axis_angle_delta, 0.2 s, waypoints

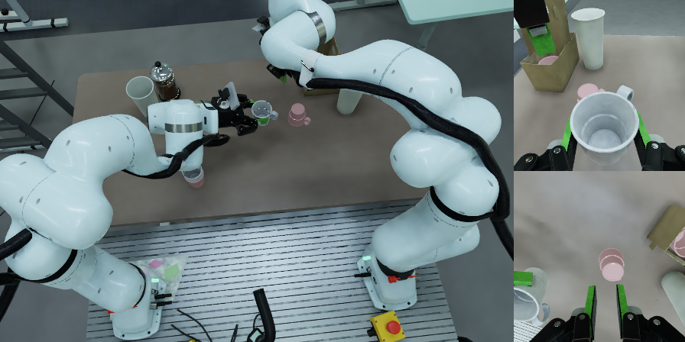R 538 -134 208, 1 -3 -100, 55 -83 3, 26. L 446 -48 157, 19 -92 -35, -98 -19 -1, 60. Camera -171 10 1131, 40 -2 -92, -10 -99 -2

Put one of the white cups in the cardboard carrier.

right position: -2.1 1.8 0.4; rotation: 0.66 0.40 0.64 3.1; gripper: 2.6
left position: 0.0 0.0 0.0; rotation: -0.65 -0.76 -0.08 0.1; gripper: 1.9
